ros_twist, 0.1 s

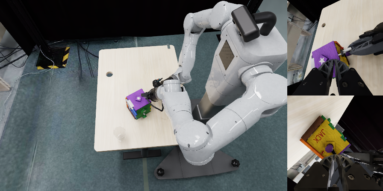R 336 -100 120, 88 47 0, -33 61 72, 8. L 373 -53 149, 43 -39 -82, -90 -14 -41, 0. Camera 428 470 1071, -4 -50 -86, -100 9 0

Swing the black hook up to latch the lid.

right_twist: {linear: {x: 0.000, y: 0.000, z: 0.000}, angular: {x: 0.00, y: 0.00, z: 0.00}}
right_gripper: {position: 0.000}
left_twist: {linear: {x: 0.004, y: -0.005, z: 0.020}, angular: {x: 0.00, y: 0.00, z: 0.00}}
left_gripper: {position: 0.000}
